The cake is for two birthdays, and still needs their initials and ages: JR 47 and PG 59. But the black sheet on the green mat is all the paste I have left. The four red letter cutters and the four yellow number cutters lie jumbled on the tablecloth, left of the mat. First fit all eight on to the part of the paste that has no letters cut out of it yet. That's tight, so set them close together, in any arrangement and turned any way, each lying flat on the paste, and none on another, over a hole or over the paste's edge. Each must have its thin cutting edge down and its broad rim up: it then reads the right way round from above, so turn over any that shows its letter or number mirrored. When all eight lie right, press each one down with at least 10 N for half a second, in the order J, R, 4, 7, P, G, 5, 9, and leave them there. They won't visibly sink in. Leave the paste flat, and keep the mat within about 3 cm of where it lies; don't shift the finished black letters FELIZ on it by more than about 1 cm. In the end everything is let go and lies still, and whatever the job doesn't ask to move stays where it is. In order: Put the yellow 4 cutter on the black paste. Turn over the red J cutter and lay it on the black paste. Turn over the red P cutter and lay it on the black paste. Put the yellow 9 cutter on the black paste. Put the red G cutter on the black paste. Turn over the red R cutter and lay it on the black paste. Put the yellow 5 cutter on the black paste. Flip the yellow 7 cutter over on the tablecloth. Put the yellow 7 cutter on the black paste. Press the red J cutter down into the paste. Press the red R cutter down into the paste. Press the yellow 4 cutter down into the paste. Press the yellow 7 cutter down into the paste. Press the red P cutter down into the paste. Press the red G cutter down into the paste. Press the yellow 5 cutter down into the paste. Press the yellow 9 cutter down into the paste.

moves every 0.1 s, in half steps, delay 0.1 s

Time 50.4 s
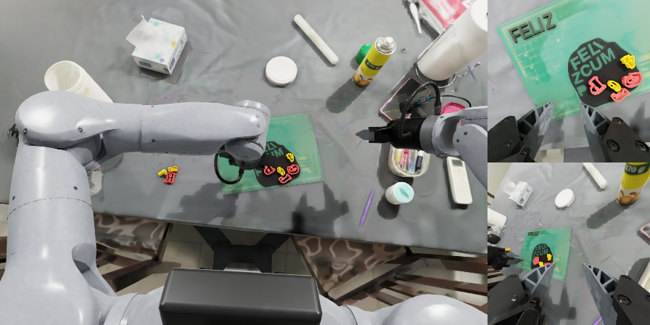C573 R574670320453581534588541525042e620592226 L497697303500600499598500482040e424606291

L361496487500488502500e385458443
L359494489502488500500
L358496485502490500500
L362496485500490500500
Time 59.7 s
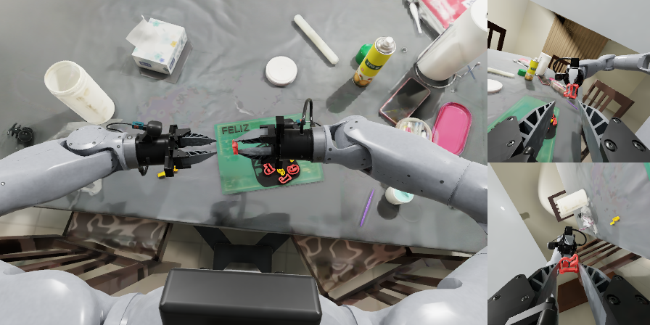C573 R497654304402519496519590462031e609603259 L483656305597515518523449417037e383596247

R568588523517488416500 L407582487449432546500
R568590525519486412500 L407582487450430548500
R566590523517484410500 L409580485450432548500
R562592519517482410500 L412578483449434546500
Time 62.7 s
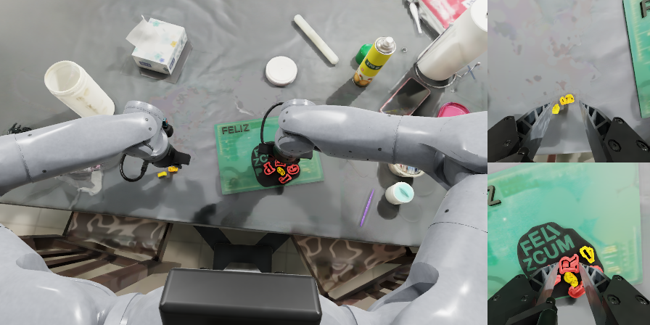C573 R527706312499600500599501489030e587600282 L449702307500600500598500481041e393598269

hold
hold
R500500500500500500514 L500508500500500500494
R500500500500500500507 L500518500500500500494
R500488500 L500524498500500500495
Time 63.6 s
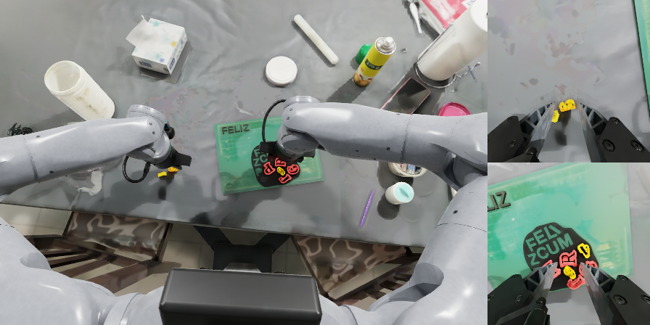C573 R529699312497600501600503492037e594596276 L449707307500600500598500481035e394600270

R588438521524490522500e608474393 L500504498
R614438517524490526500
R622434518526488528500
R626432520528490530500
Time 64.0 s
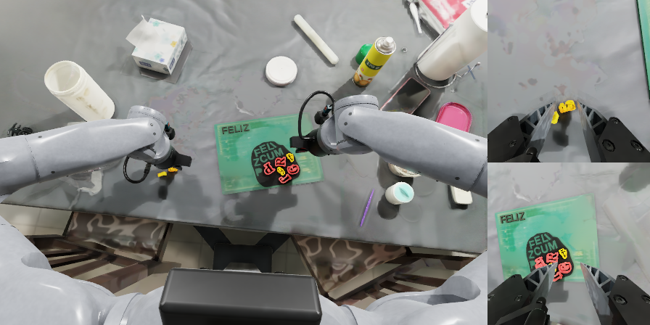C573 R547686316477596518597522508037e611592255 L449707307500600500598500481035e395600270

R628432518526492530500
R620436517524494528500
R612442519524494524500
R575462512515496515500
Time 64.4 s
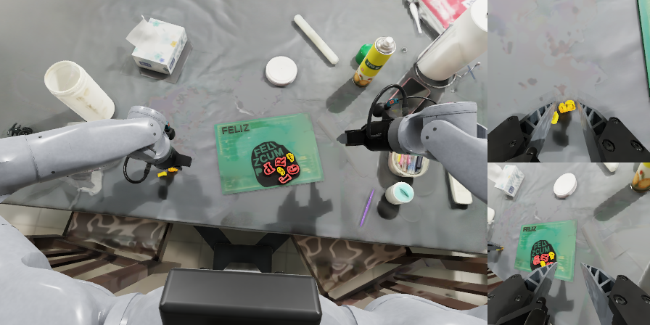C573 R569673320455584531589539524037e619591232 L449708307500600500598500481035e395600270

R545480508507502508500
R514492503
R506496504
hold
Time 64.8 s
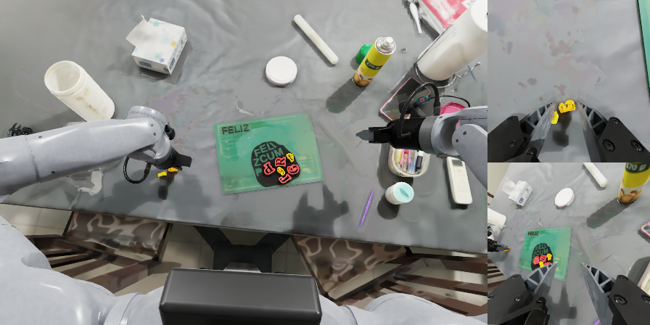C573 R574671320453582533588541524037e620591227 L449708307500600500598500481035e395600270

hold
L500500500500500500494
L500500500500500500494
L500500500500500500488
L500500500500500500488
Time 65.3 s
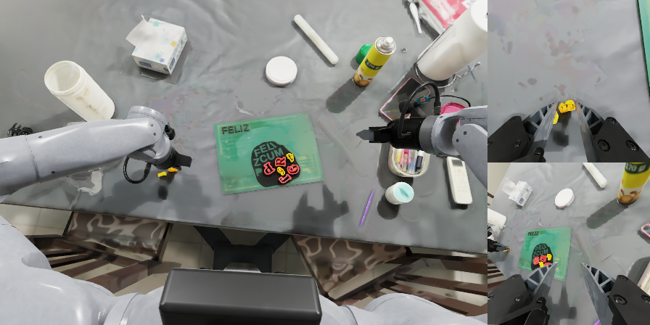C573 R574671320453582533588541524037e620591227 L449708307500600500598500481027e395600270

L500500500500500500488
L500500500500500500494
L500500500500500500494
L500500500500500500494
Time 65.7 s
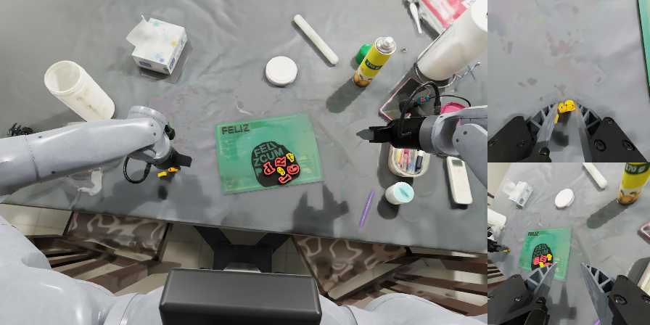C573 R574670321453582533588541524037e620591227 L449708307500600500598500481026e394600270

L500500500500500500504
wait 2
L500486500
L500470500
L516452501
L532444501
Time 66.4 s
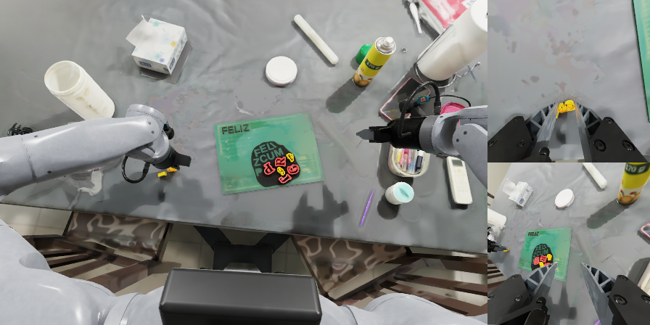C573 R574670321453582533588541524037e620591227 L450703306500600499598500481026e395599271

L578462496
L614484491
L639494483500506500500
L645496483500508500500
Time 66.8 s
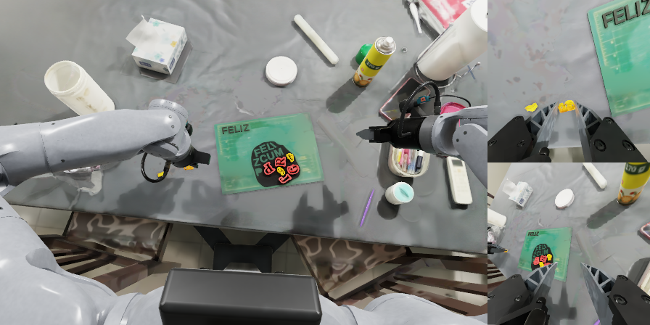C573 R574670321453582533588541524037e620591227 L470698305499600500598501482026e404600280

L647496482500506498500
L647498482
L643498483500506500500
L643496483500506500500
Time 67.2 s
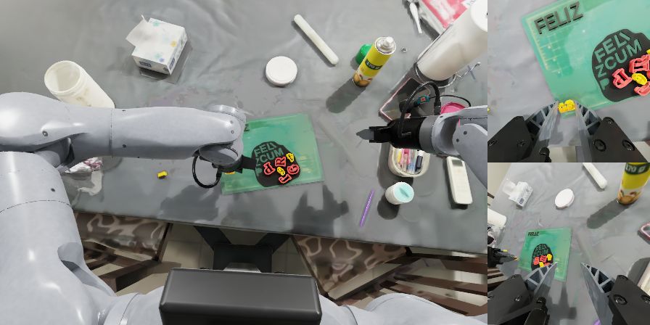C573 R574670321453582533588541524037e620591227 L499698301500600500598500479026e425605292

L609502487
L577510490
L536522495
L514530497
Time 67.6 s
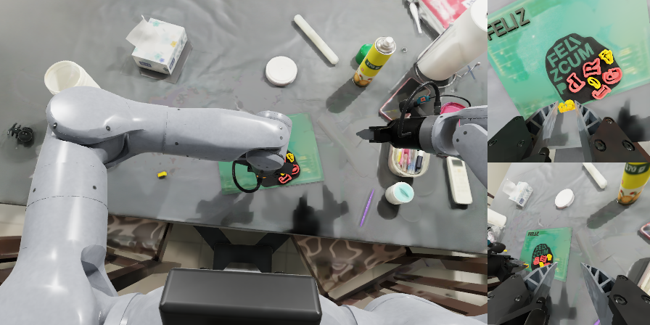C573 R574670321453582533588541524037e620591227 L516700300500600500598500478026e440609296

L500520498
L500506496
hold
hold
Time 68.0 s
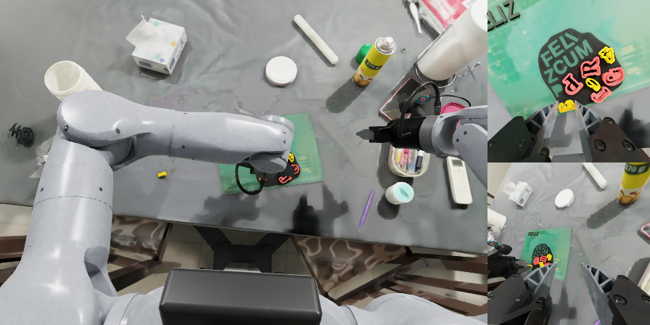C573 R574670321453582533588541524037e620591227 L516703299500600500598500478026e442611295

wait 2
L500506500
L500512500500500498500
L500516498
L498516498
L498514498
L500512498
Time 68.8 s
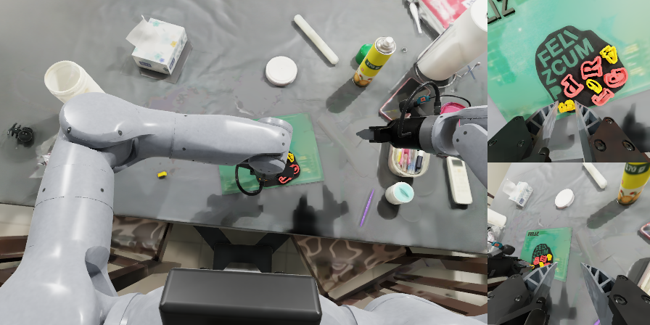C573 R574670321453582533588541524037e620591227 L516705299501600500598499478026e442612295

L500508498
hold
hold
hold
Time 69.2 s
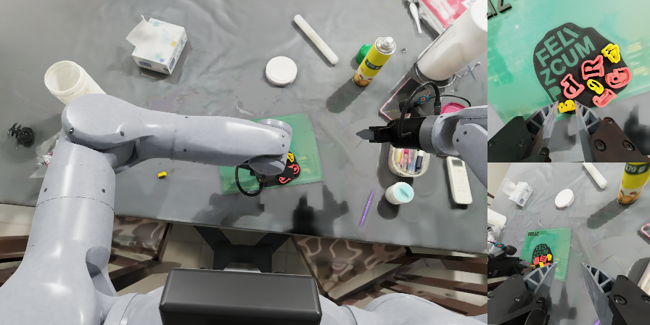C573 R574670321453582534588541524037e620591227 L516706299501600500598499478026e442612295

L500500500500502500514
L500500500500500500511
L500500500500500500506
hold
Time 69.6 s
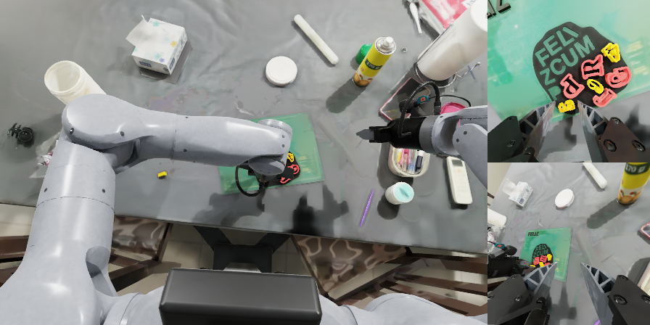C573 R574670321453581534588541524037e620591227 L516706299501600500598499478036e442612295

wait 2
L500486500
L500474500
L486458505500498500500
L472450506500494500500
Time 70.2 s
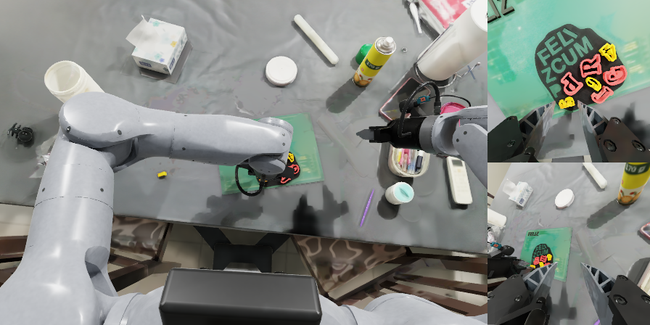C573 R574670321453581534588541524037e620591227 L515702299500600499598499478036e439610295

L435466511502486500500
L401484512502482500500
L373492512500476500500
L367492513500474500500
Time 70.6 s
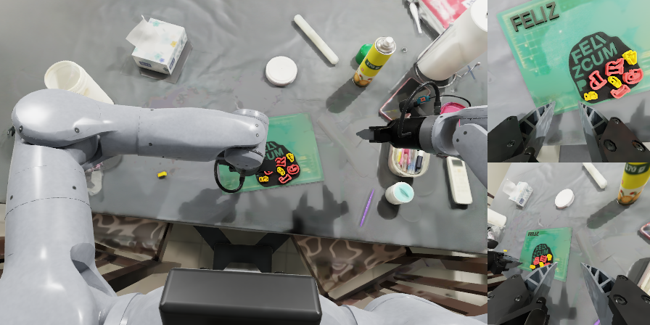C573 R574670321453581534588541524037e620591227 L497697301501600500599499490036e424606291

L363492515500474502500
L363490513500474502500
L363490513500474500500
L363490513500474500500
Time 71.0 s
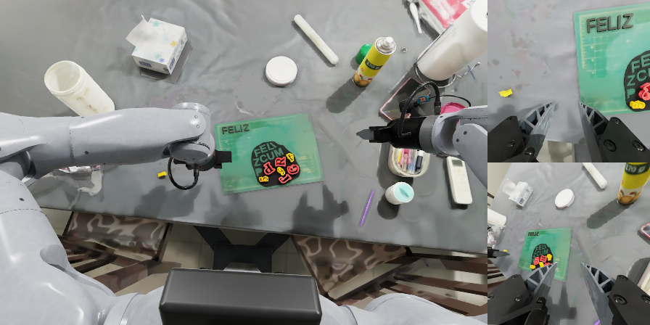C573 R574670321453581534588541524037e620591227 L470696303500600499600500508036e403600278

L367492513500474500500
L371492512500474500500
L402500508500480502500
L434510507502486502500
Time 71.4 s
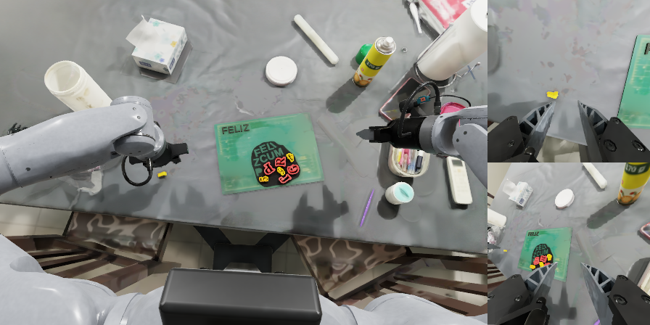C573 R574670321453581534588541524037e620591227 L445695306500600499597500524036e390597264

L472520502502494500500
L488530499
L498520498
L498506498
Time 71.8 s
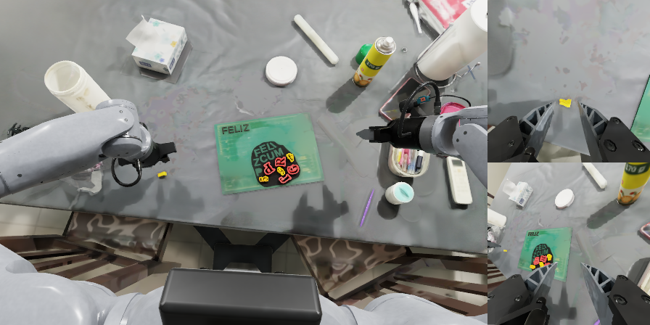C573 R574670321453581534588541524037e620591227 L442699306500600500596500527036e388597261

hold
hold
L500502500500500500494
L500506500500500500494
L500510500500500500488
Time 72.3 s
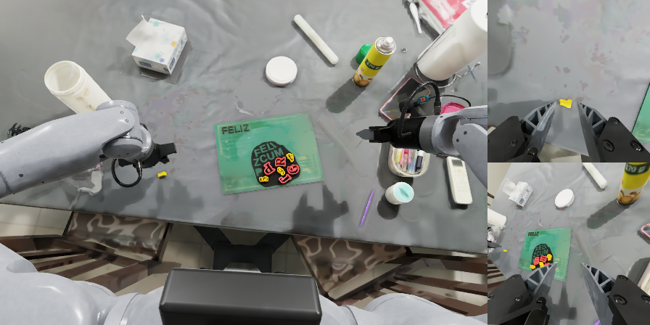C573 R574670321453581534588541524037e620591227 L441699306500600500596500527031e389597262

L500510498498500500488
L500510498498502500488
L500512498500502500488
L500518498500500500490
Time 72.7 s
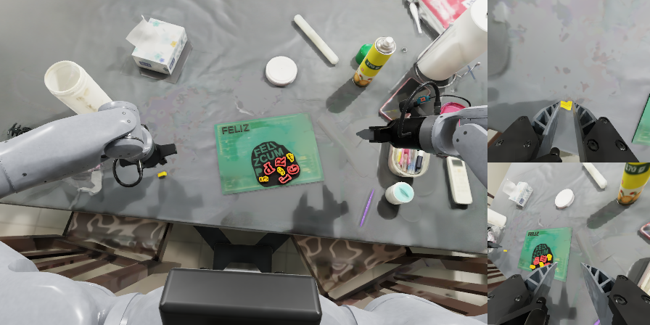C573 R574670321453581534588541524037e620591227 L441701306500600500597500526014e389598262

L500520498500500500493
L500516498
L500512496
L503506492
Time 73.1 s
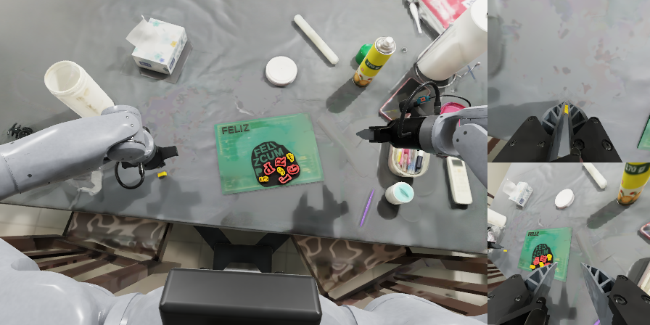C573 R574670321453581534588541524037e620591227 L441705306500600500597500526004e389599263

L505502486
L507500481
L502500480
L504500480
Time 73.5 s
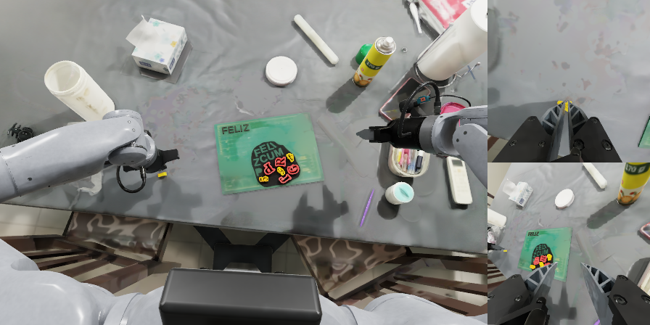C573 R574670321453581534588541524037e620591227 L442705303500600500597500526004e389599262

L504498480
L503490482
L501482486500504500500
L499484482500512500500
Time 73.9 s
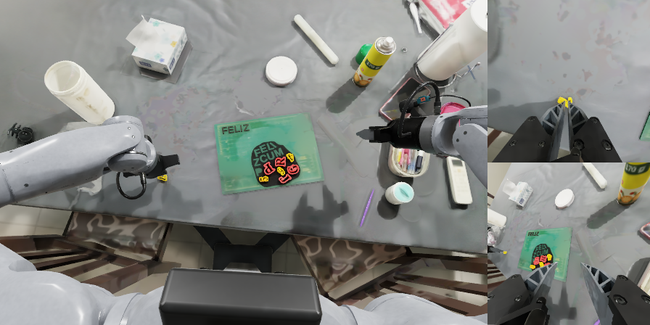C573 R574670321453581534588541524037e620591227 L443703299500600500597500525004e388598260

L498492476500518500500
L499498482500510500500
L501498492
hold
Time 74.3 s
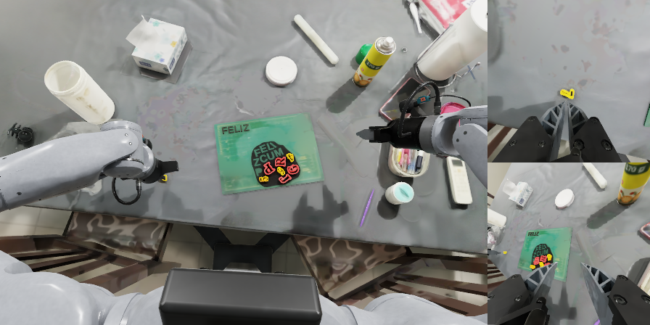C573 R574670321453581534588541524037e620591227 L443702296500600500598500517004e387597258

hold
hold
hold
L500500504500500500529
L499500508500500500529
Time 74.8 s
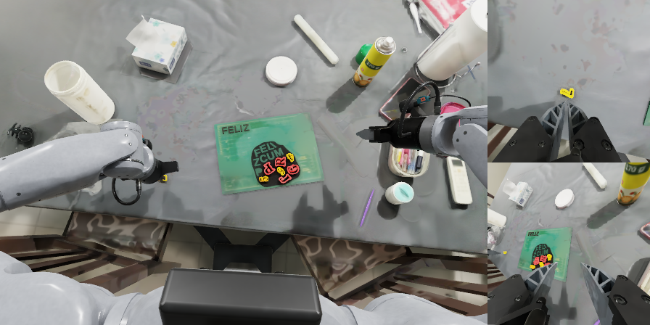C573 R574670321453581534588541524037e620591227 L443702296500600500598500517015e387597258

L497500514500500500518
L497500516
L499502516
L499506516500498500500
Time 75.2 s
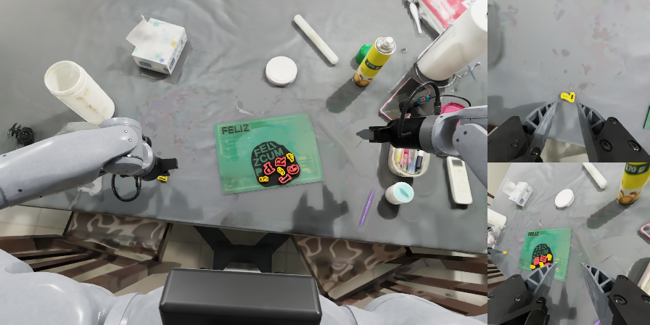C573 R574670321453581534588541524037e620591227 L442702299500600500598500518032e387598259

L499512510
L500516504
L500518500
L500520500
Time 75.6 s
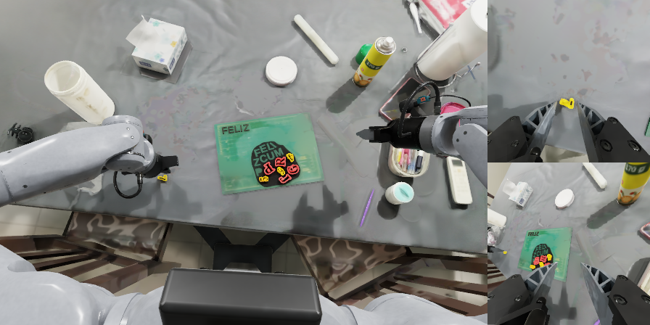C573 R574670321453581534588541524037e620591227 L442705300500600500598500518032e388598261

L500518500
L500514498
L500508498
L500504498
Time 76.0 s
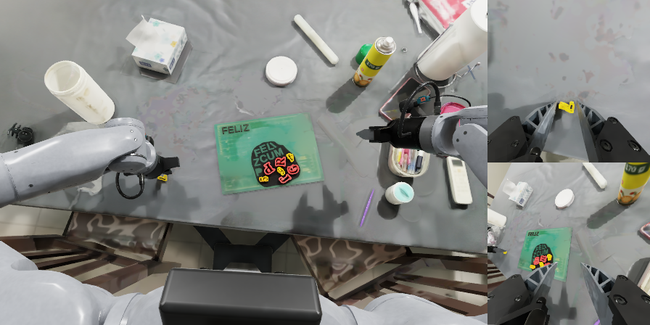C573 R574670321453581534588541524037e620591227 L442707300500600500598500518032e389599262

hold
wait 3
L500500500500500500494
L500500500500500500494
L500500500500500500488
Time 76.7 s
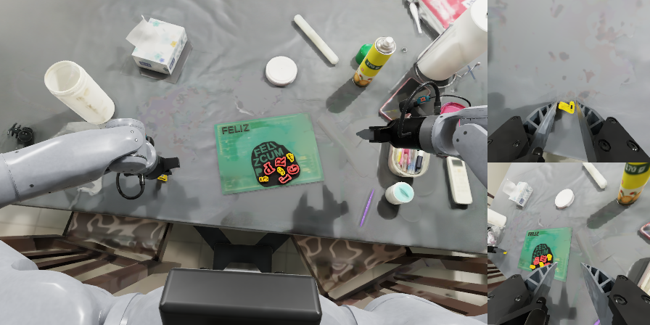C573 R574670321453581534588541524037e620591227 L442707300500600500598500518028e389599262

L500500500500500500488
L500500500500500500488
L500500500500500500494
L500500500500500500494
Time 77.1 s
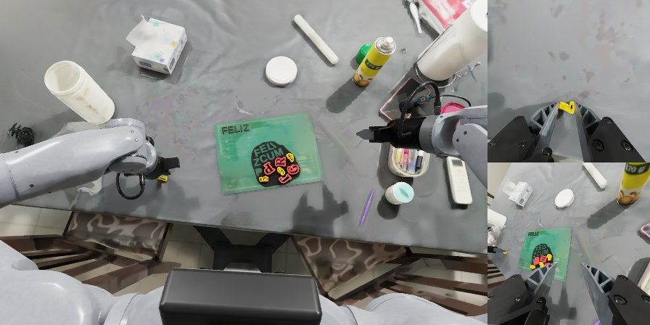C573 R574670321453581534588541524037e620591227 L442707300500600500598500518024e389599262

L500500500500500500494
L500500500500500500504
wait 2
L500486500
L500472500
L514454503500496500500
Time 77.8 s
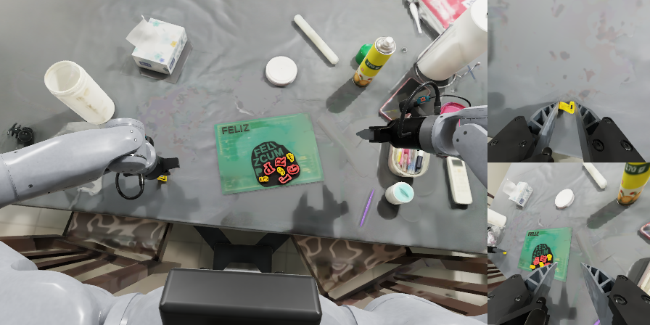C573 R574670321453581534588541524037e620591227 L442705300500600499598500518024e389599262

L530444504500492500500
L575462504502480500500
L612484501502470500500
L638494491500470498500
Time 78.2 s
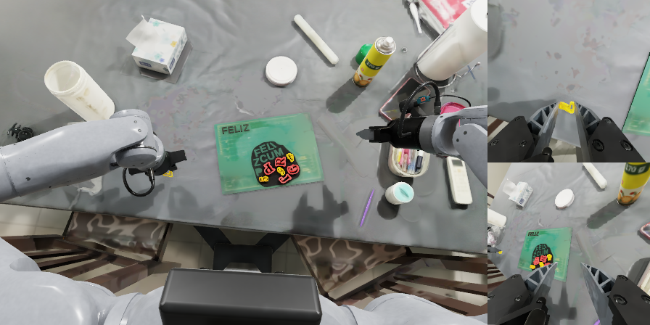C573 R574670321453581534588541524037e620591227 L455698301499600500594501535024e393599268

L644496491500466498500
L648498492500466498500
L648498492500466498500
L648498492500464498500
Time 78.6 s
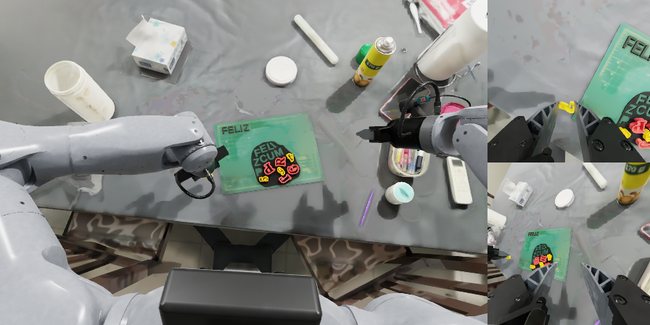C573 R574670321453581534588541524037e620591227 L484698300500600500580500560024e411608283

L648496490498464500500e618564543
L644496491498464500500e621564529
L646498489498464496500
L610504491500474498500
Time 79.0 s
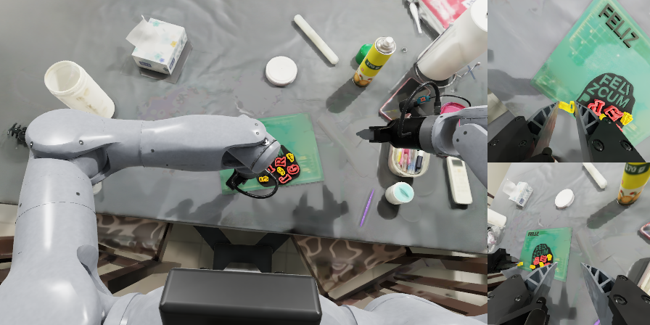C573 R574670321453581534588541524037e620591227 L512697299499600500560500580024e432618290

L578510492500484498500
L538522495498492498500
L514530499
L500520500
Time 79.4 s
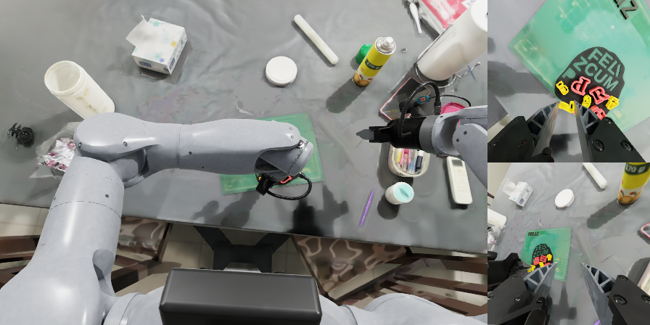C573 R574670321453581534588541524037e620591227 L522701298500600500554500584024e444622291

L500506498e501514492
Le502510494
L502500496
hold
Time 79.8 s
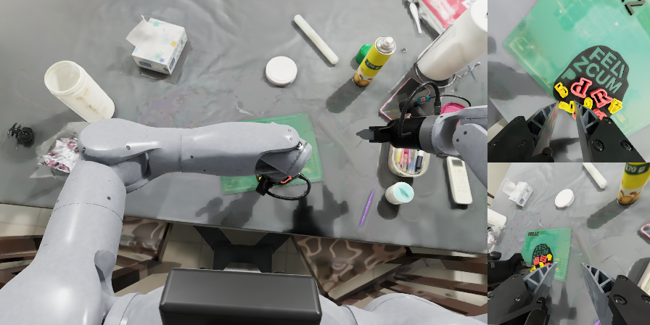C573 R574670321453581534588541524037e620591227 L522702298500600500554500584024e444624290

hold
hold
hold
L500504500500494502500
L500510500500488502500
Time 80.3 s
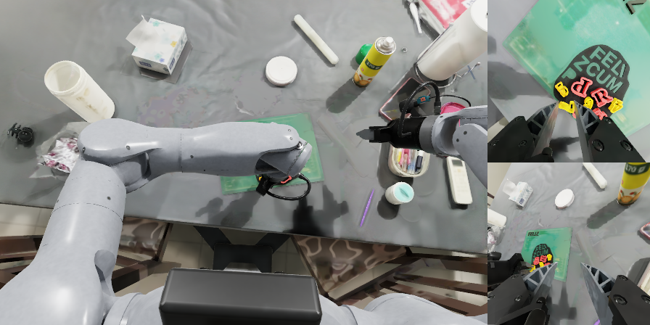C573 R574670321453581534588541524037e620591227 L522702298500600500552500585024e444625289

L502514498500492500500
L502516500
L502514500
L502512500
